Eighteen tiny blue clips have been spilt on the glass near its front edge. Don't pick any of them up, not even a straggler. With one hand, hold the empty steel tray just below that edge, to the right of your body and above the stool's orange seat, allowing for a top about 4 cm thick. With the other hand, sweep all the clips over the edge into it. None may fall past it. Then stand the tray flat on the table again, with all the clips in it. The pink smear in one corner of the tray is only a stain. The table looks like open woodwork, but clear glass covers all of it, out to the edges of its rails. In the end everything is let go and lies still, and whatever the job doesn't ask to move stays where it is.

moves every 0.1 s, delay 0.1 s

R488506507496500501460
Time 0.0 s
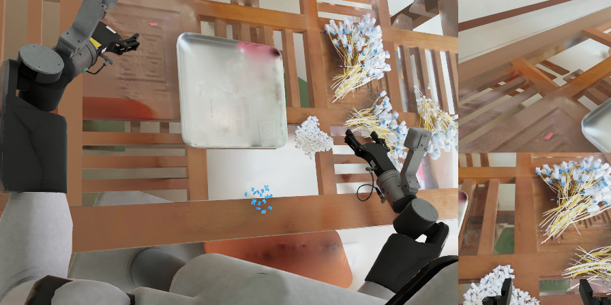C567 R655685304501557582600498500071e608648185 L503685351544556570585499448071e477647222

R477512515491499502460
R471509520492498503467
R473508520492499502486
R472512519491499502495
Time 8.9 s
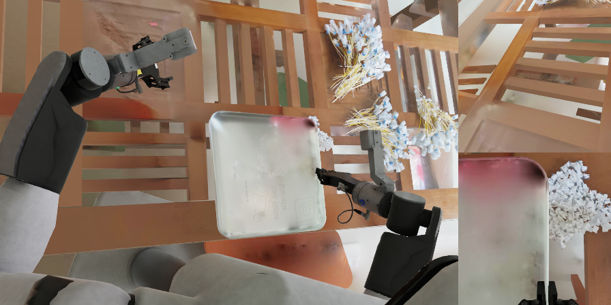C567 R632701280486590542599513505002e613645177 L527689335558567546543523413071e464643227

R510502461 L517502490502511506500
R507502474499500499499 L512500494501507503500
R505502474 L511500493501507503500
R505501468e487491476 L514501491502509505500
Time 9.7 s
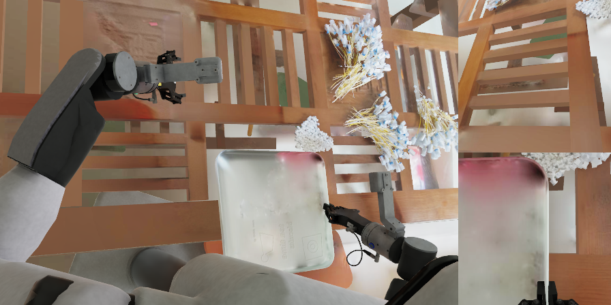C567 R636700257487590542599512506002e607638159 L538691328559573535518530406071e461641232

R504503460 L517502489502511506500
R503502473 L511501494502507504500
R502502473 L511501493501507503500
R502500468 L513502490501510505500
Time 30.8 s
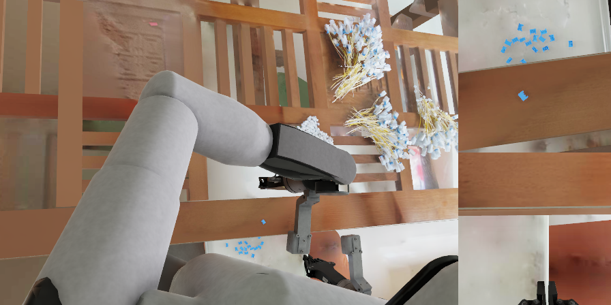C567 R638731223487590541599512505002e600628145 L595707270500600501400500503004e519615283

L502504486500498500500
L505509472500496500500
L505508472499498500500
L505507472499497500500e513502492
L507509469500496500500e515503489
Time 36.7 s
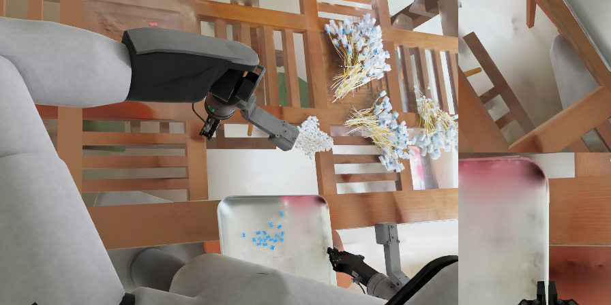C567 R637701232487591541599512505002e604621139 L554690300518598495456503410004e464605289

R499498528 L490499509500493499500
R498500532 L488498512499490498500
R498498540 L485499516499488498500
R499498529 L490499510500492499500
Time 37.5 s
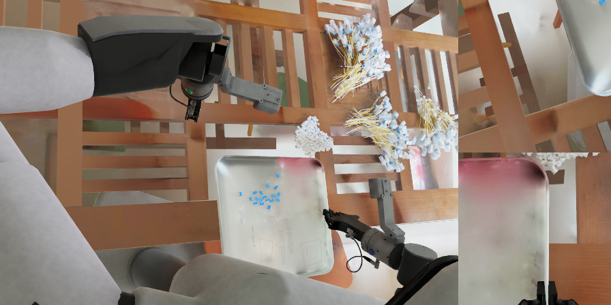C567 R636701256487590541599512505002e614634155 L544689310523597499481503402004e455605283

R497498528 L489499511500492499500
R495500532 L488499512499490498500
R493498539 L484499516499488498500
R496498528 L488500511499492499500
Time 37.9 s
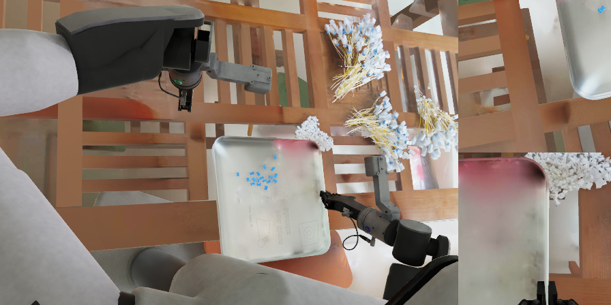C567 R634701267487591540599512505002e617639165 L540688315526597501495503400004e451606280

R495498528 L488500511500492499500
R493500532 L487499513500490499500
R490498539 L484499515499489499500
R493498528e494509525 L489499511499492499500
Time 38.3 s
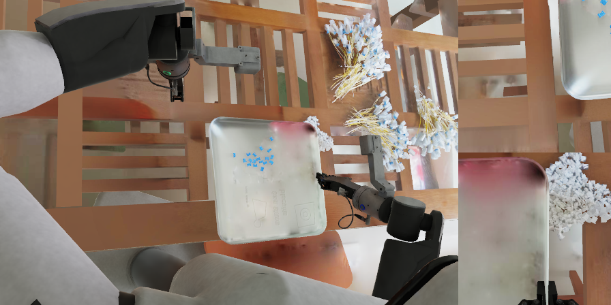C567 R632702279487591541599512505002e618643176 L535688320527596504508502400004e448606277

R492498528e491508525 L489500511500492499500
R488499533 L488500512500491498500
R486497538502501501499 L485500514499490498500e493496496
R492497527 L489500509499493499500e496495499
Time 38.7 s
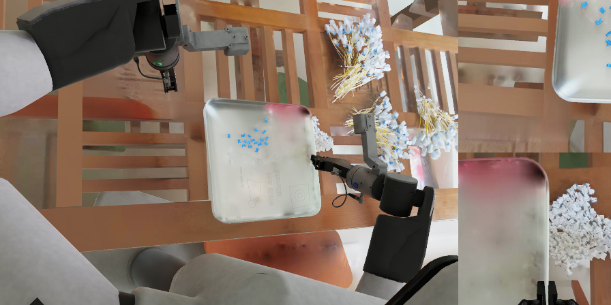C567 R629702291488590541599511505002e616646187 L531687324529595507520501402004e446606275

R490499526 L492499508501495500500
R490500531 L494499507500495500500
R485498537 L493499507499495499500
R490497527 L495500506500496499500
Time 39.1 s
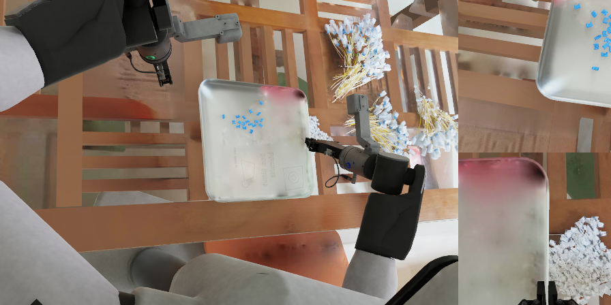C567 R626702300488590541599512504002e614647196 L528687327529595508527500404004e445605275

R490498527 L497501503
R490500531
R486498537500501501499e484497537
R490497527e486497527 Le500494503
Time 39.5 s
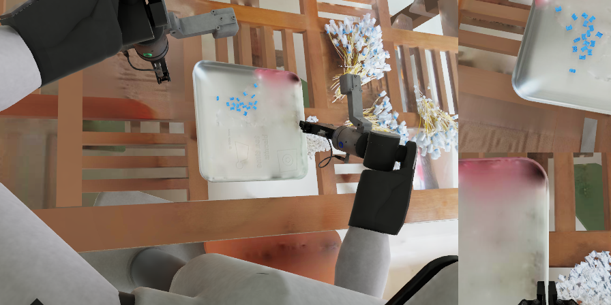C567 R622703313488590541599511503002e611647209 L527687329529595509530500405004e445605274

R487497528 Le500493504
R489501532 L498499502
R487500535
R491498523
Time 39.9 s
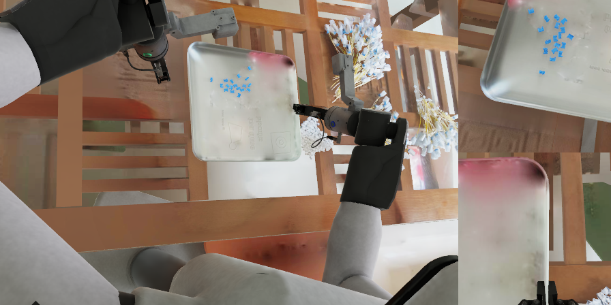C567 R618703323488590541599512503002e607645219 L526687329529595509530500405004e444604275

R495505516
R496512513
R494512511
R495507509
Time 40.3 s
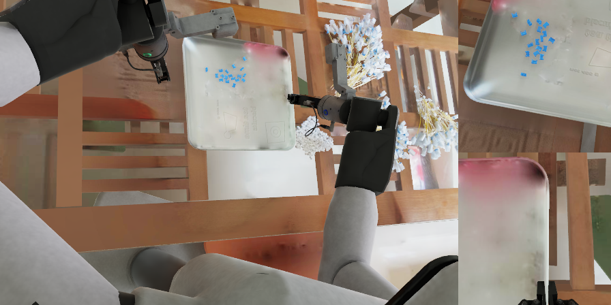C567 R616706331488590541599512503002e605643226 L526687329529595509530500405004e444604275

R497506506
R498506504 Le500494504
R498506502 Le500493504
R498506502e505500500
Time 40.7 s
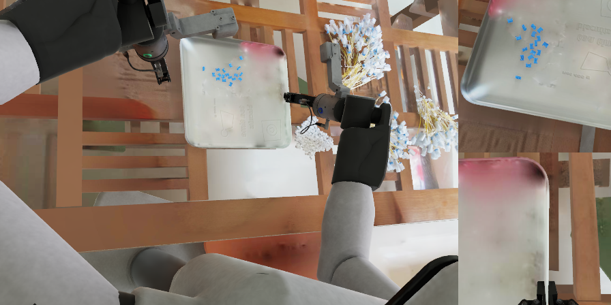C567 R615710333488590541599512503002e604641229 L527687328530595509530500405004e444603275

R498506503e506500500
R502507502
R500504502
hold
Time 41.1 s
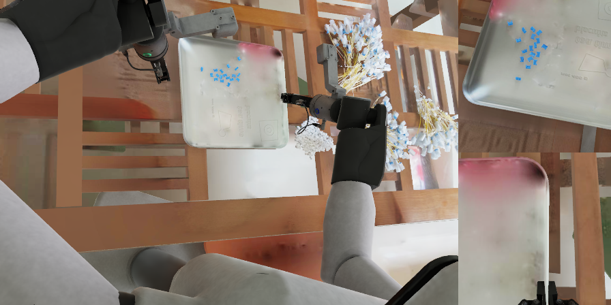C567 R615713333488590542599512503002e605641229 L526687329529595509530500405004e444602276

hold
hold
hold
R500500500500501500523
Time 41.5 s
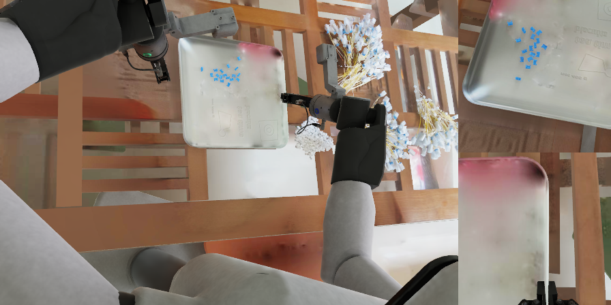C567 R615713333488590542599512503002e605641229 L526687329529595509530500405004e444602276

R500500500500501500523
R499500500500500500517
hold
hold
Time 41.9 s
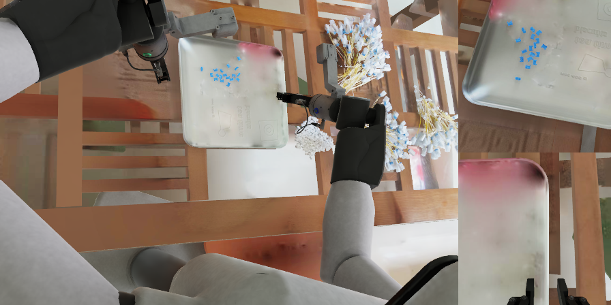C567 R615713334488590542599512503024e605641229 L526687329529595509530500405004e444602276

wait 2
R501494499
R502487498
R505477495
R507471491
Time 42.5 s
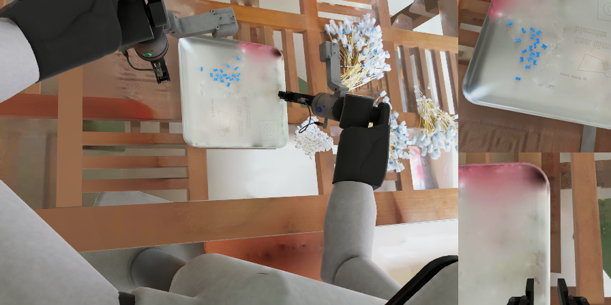C567 R615709333487590542599513503024e605641228 L526687329529595509530500405004e444602276

R510467487
R513466483
R510480489
R499492496e489502498
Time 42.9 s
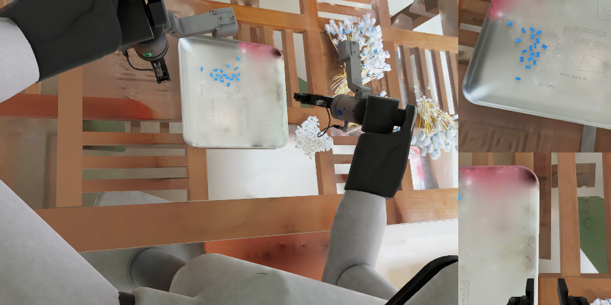C567 R619696328489590541599511503024e607643224 L526687329529595509530500405004e444602276

R498499499
hold
hold
hold
